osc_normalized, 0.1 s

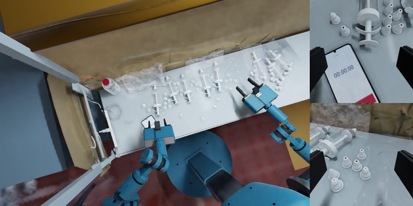R 380 -409 85, 93 2 -38, 2 -100 0, 72. L 482 94 101, 50 -26 -83, -45 -89 1, 72. Camera 495 94 1154, 7 -5 -100, -57 -82 0

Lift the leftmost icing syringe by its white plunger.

[0.000, 0.000, 0.000, 0.000, 0.000, 0.000, -1.00, 0.001, -0.001, -0.003, 0.003, 0.004, -0.001, -1.00]
